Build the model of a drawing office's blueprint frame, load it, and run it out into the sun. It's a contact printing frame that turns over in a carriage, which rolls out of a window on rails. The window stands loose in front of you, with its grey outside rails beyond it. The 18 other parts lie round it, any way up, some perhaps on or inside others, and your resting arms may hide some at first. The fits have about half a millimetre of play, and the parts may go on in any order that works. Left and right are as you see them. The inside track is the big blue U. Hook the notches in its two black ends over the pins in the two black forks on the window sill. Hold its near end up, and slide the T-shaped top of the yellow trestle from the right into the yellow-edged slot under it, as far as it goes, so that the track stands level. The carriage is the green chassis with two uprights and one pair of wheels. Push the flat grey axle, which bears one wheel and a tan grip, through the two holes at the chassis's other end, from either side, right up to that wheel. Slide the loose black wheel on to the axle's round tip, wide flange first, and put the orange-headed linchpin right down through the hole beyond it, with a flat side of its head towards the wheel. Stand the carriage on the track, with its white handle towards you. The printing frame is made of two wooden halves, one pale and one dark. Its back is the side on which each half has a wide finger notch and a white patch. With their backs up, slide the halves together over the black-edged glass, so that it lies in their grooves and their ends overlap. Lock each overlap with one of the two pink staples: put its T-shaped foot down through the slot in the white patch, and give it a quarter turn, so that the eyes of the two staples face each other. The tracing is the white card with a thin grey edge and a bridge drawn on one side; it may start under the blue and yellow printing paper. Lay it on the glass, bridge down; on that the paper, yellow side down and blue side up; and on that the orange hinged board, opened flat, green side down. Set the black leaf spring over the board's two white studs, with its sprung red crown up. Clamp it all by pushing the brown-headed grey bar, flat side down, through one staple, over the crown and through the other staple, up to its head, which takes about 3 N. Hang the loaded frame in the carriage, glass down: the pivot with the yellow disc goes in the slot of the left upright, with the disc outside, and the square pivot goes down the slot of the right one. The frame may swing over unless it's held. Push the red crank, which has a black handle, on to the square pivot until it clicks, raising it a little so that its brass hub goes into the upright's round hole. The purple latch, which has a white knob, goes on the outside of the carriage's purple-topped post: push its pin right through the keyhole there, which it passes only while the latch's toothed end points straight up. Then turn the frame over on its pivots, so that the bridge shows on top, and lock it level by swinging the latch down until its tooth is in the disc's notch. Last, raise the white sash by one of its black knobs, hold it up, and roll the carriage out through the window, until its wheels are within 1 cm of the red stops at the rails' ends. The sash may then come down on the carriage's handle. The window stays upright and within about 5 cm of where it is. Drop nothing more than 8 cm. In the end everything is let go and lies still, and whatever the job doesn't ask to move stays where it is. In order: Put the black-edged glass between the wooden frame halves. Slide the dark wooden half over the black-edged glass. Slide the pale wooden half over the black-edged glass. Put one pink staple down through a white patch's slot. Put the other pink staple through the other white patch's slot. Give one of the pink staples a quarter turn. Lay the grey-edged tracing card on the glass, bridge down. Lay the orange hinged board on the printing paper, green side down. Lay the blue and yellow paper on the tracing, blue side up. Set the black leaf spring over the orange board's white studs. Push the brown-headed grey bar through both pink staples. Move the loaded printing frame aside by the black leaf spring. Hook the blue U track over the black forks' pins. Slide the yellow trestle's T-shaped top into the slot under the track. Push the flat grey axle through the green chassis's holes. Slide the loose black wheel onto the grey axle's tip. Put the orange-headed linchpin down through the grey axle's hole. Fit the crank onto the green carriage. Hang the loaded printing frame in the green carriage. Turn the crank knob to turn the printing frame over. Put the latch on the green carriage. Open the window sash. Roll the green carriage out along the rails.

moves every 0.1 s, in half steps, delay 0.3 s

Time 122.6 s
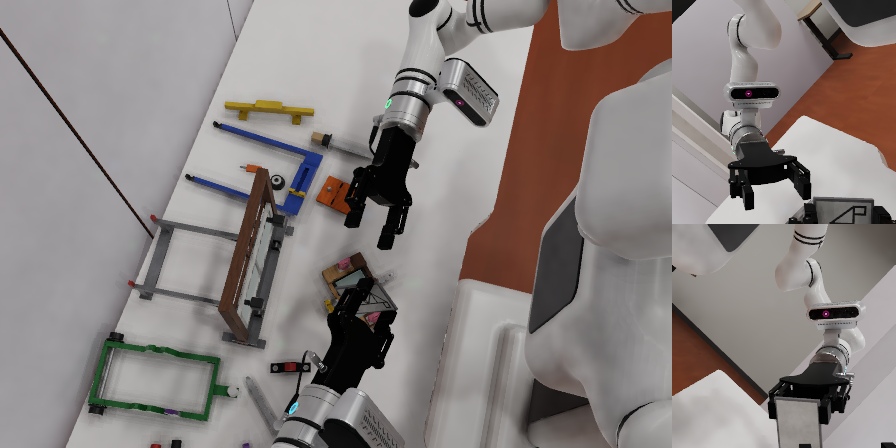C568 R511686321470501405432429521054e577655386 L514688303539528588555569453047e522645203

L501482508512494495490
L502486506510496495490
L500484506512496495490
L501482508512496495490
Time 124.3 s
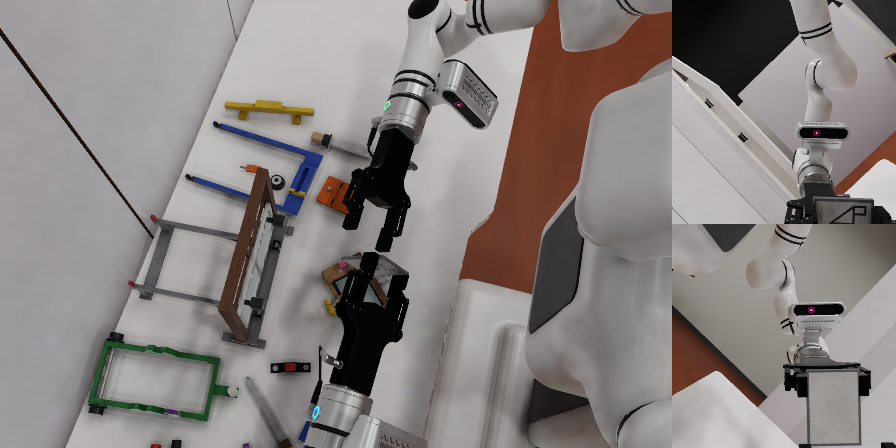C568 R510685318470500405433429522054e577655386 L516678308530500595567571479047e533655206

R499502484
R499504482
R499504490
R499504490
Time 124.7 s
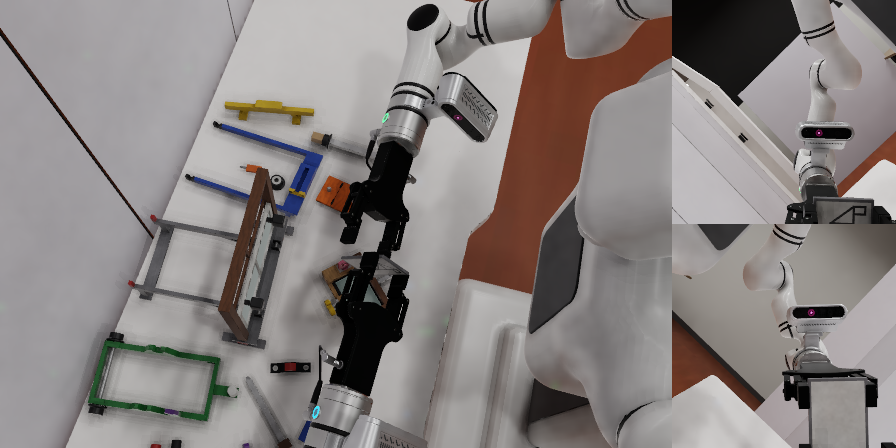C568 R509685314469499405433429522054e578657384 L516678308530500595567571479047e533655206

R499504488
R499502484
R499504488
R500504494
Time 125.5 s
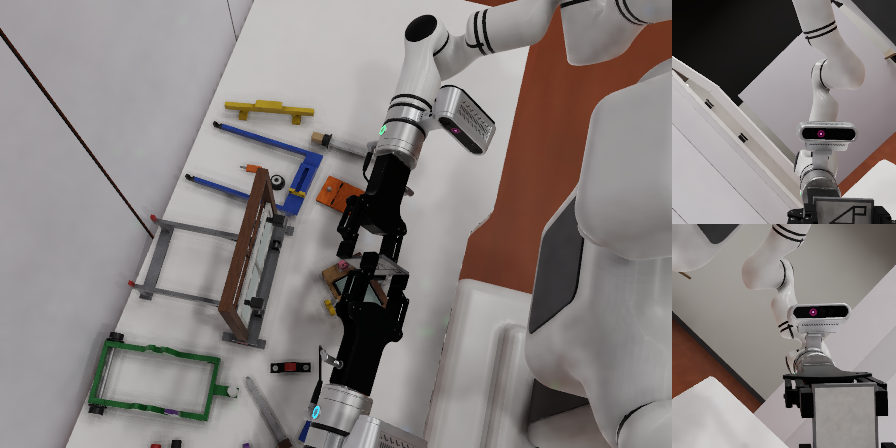C568 R509685310469499405433429522054e578658383 L516678308530500595567571479047e533655206

R502504500
R502504500
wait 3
R500502500500498502460
R500500500500498502460
R500498498500500500460
R500498498500500500460
R500500498500500500460
hold
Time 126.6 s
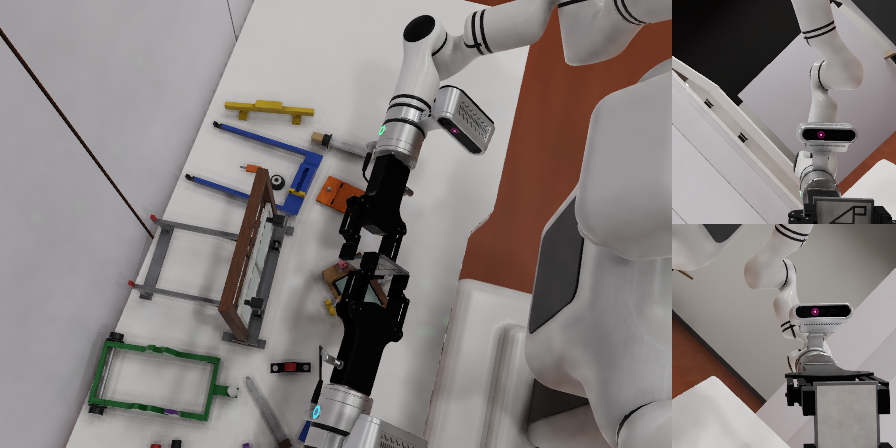C568 R509685310470499405433429522047e577657383 L516678308530500595567571479047e533655206

hold
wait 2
L500500500500500500514
L500500500500500500509
L500500500500500500507
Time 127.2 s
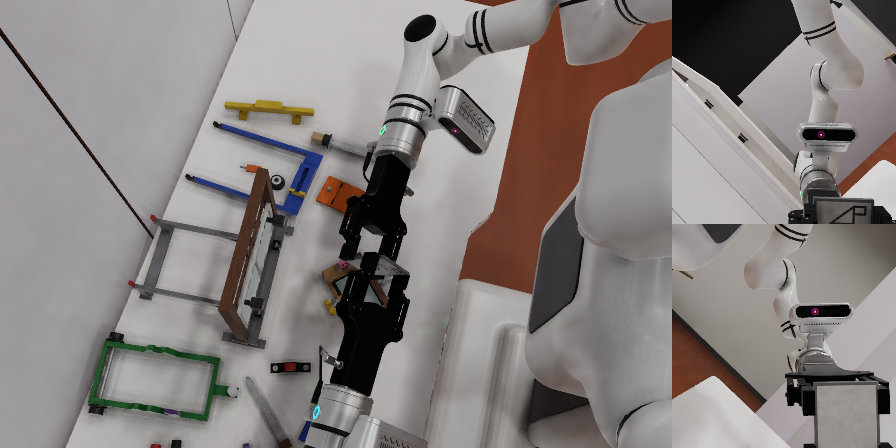C568 R509685310470499405433429522047e578657383 L516678308530500595567571479047e533655206

hold
hold
hold
L491502477498502500500
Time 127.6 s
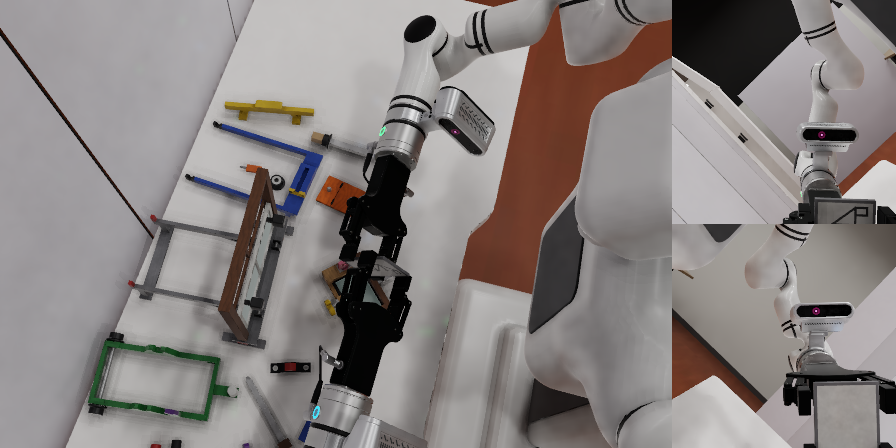C568 R509685310470499405433429522047e578657383 L516678308530500595567571479056e532654206

L483506453494504502500
L479520453482510507500
L482530467473518512500
R498512504514500497490 L484536473469520514500
R498526508530502494490 L486538473469520514500
R497540516540504495490 L484538473469520516500
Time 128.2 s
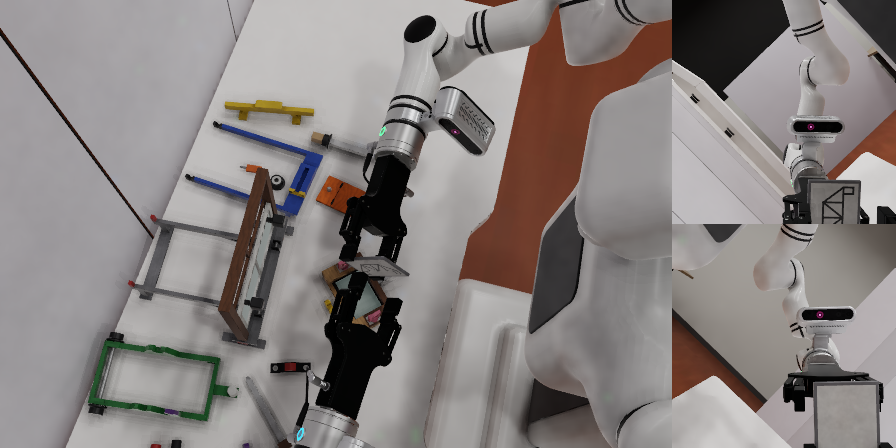C568 R509685310470499405433429522047e579657384 L512681301537511592563571467056e526650205

R497544518540504495490 L484536475471520516500
R495542518538504494490 L482534473471520518500
R497540518538504494490 L484536473471520518500
R497538518540504495490 L482536473473520520500
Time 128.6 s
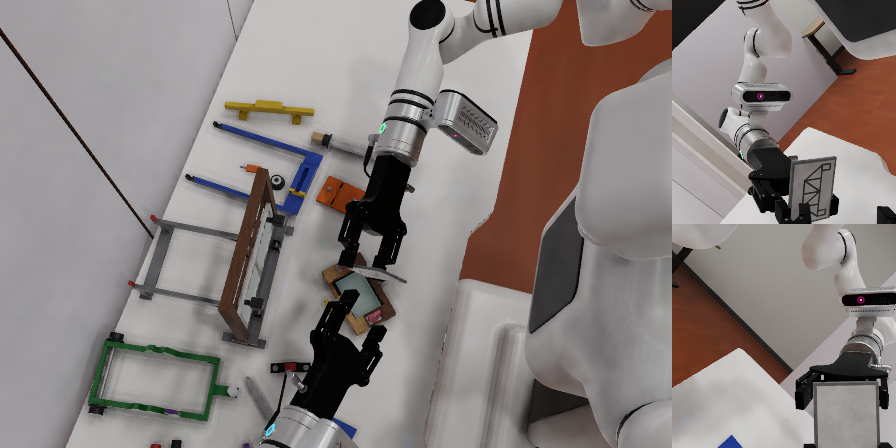C568 R508691310470522407429429506047e583653390 L509688296546534582549567444056e516641207

R495536518540502495490 L482536473473520520500
R493536518540502495490 L482536473473520520500
R491536519540502497490 L480536473473520522500
R491532519540500497490 L480534475475520522500
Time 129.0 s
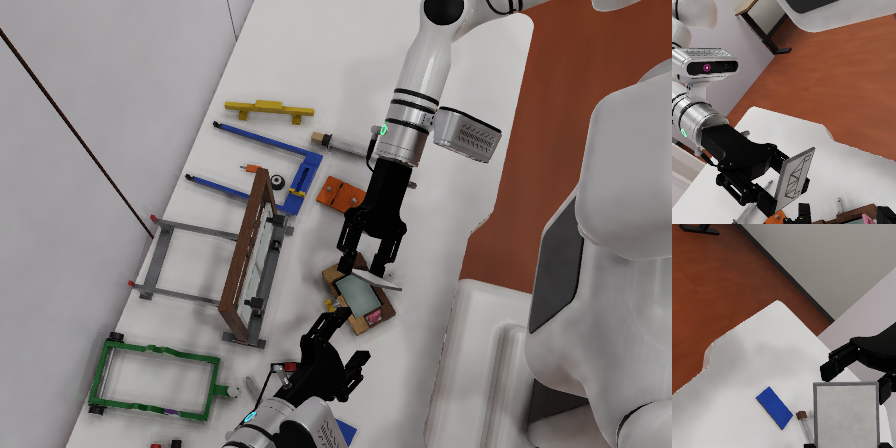C568 R509698312470548417425435490047e581646398 L506695291551555566531560426056e508634211

R491532517540500497490e423430517 L480534475476520525500e483486523
R489528515540500499490e420438501 L480534475476520525500e487490519
R487526515538498498490 L482534475478520525500
R489528513538496496490 L484534475478520525500
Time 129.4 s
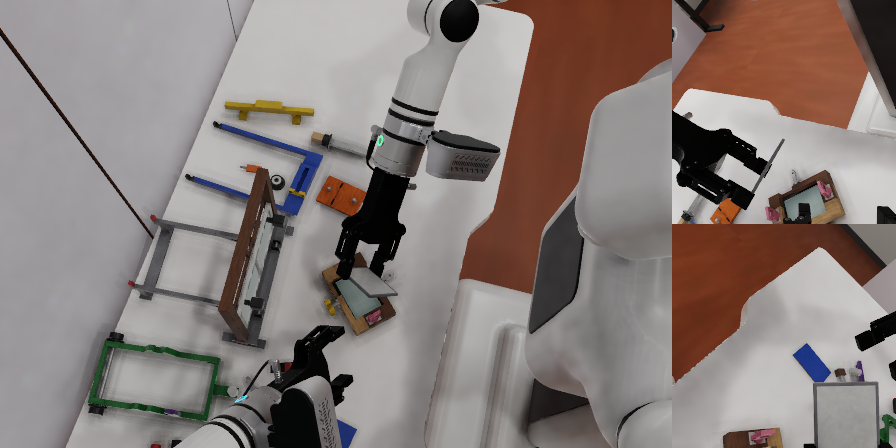C568 R509706315473570434419446476047e571636402 L502703286548574547511548413056e503629216

R495532510538498494490 L480536473480520527500
R496530506536498494490 L478534475482520529500
R496530506537498492490 L478534473480520529500
R496530506537500492490 L478534473482520529500
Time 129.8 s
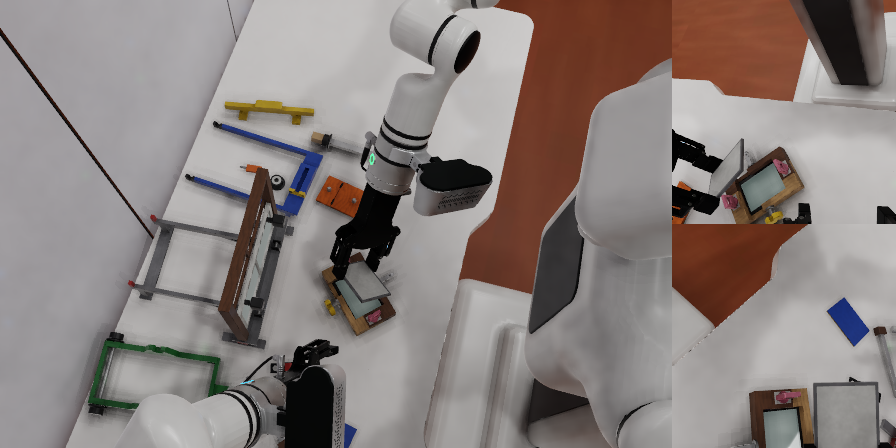C568 R507713318476587456417459464047e555629397 L499710281539587529491535407056e501627219

R496528504537500492490 L478534475484520529500
R498530504537500490490e435484410 L478532473484520529500
R498528504533500492490e447484413 L479528477486518527500
R498516498520498495490 L485520485493512518500
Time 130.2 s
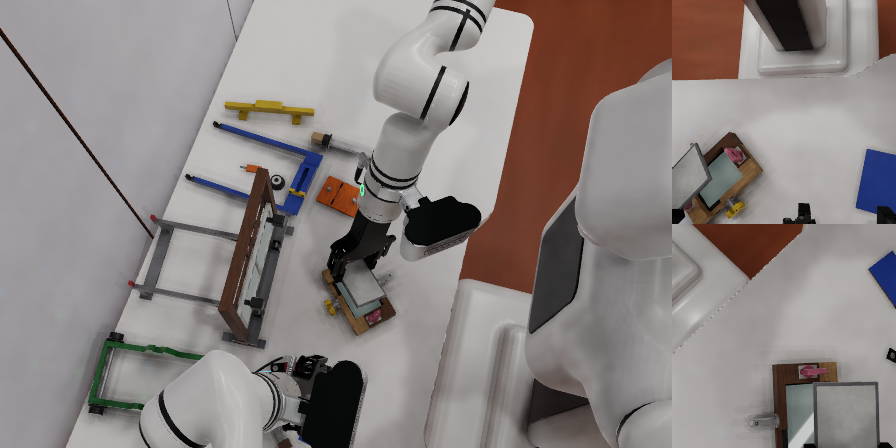C568 R507719320482596481414475456047e542627384 L495717276523596513472519406056e500625220

R500516498510498497490 L489514489495508512500
R500520502506500498490 L493512490495506512500
R500520502 L495512490495508510500
R498514500504500500490 L495510490496506508500
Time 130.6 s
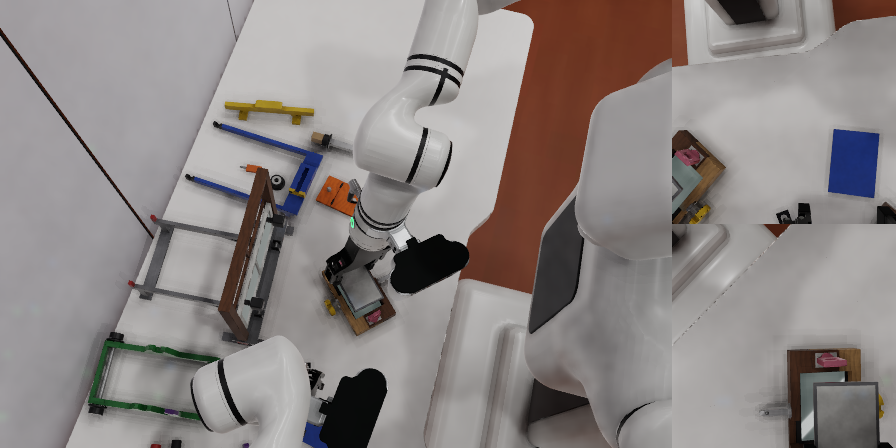C568 R506724321486599497413486453047e535626372 L492721273510599505462508408056e499624220

R498514500 L495510490496504508500
R498514502504500498490 L497510492496506506500
R498514502 L497510492496506506500
R500510500 L496508494498504506500
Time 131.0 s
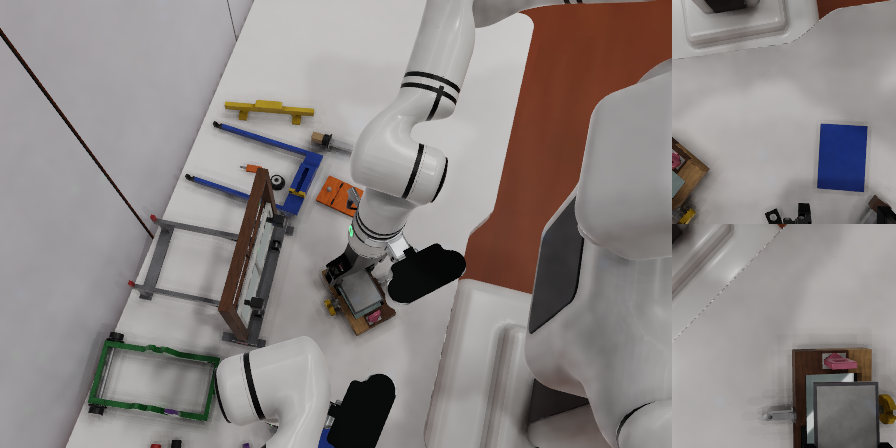C568 R507727321487599499413488453047e534628369 L490723271504600502458503409056e499625221

R500506500 L498504498
R498502502 L500502496
L500502496
L500502496
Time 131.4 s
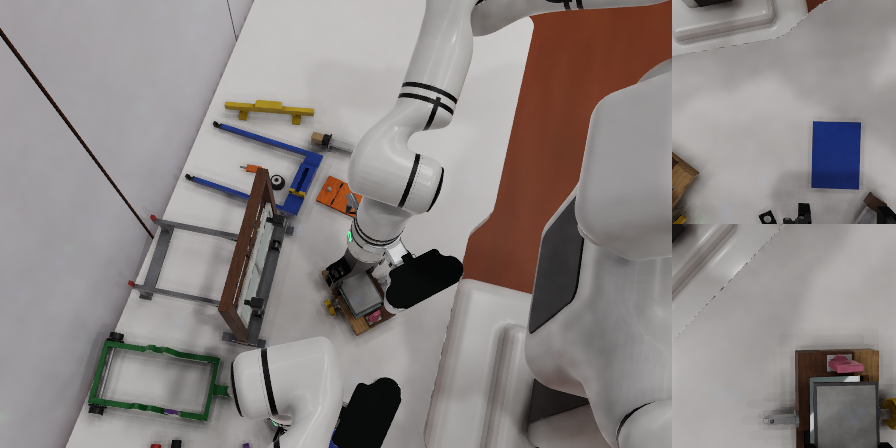C568 R507729321488599501413489453047e534629367 L490724271500600501456501410056e499625221

L500502494
L500502494
L500502496
L498502496
L498502494
L498502494
L498502496
L498502496
L498502496
R498508500 L500502496
R498514500 L500502496
R502514496 L500502496
R502508494
R506504496
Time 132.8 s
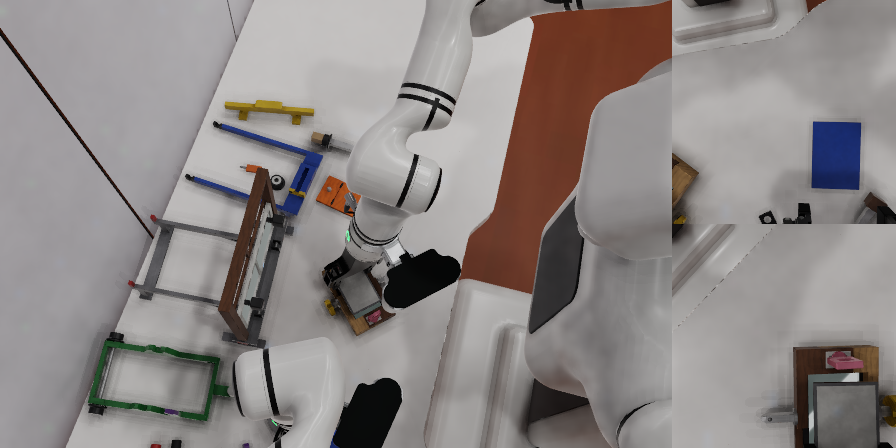C568 R506731322487599501413489453047e535629367 L490724271500600501455501410056e499625221

R510502495
R512500495
R510500495
R508502497
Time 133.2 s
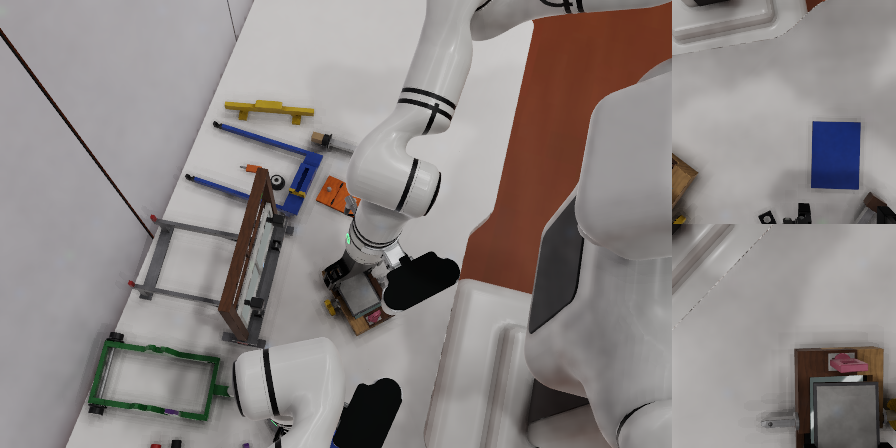C568 R507732321487599501412489453047e535630367 L490724271500600500455500410056e499625221

R508504497
R510504497
R510504497500498496490
R508506497499500492490
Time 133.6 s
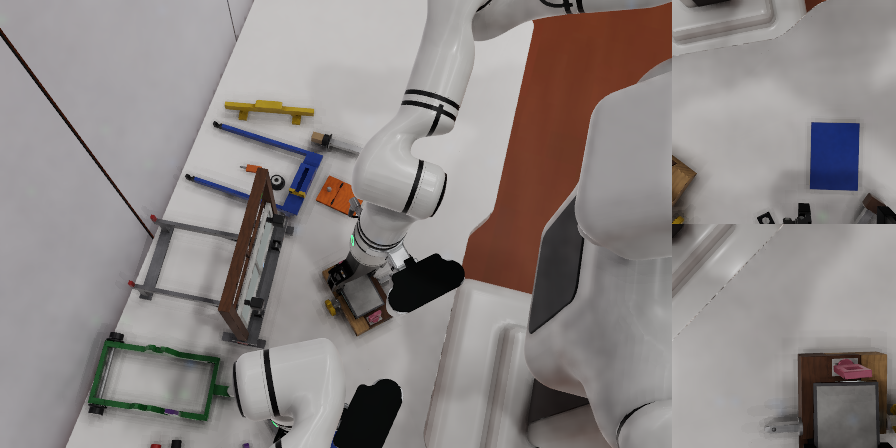C568 R507732321487599501413489453047e535630366 L490724270500600500455500410056e500625221

R506508494499502492490
R504508494499500490490
R504506492497500486490e493492484
R502504494497502486490e491490483
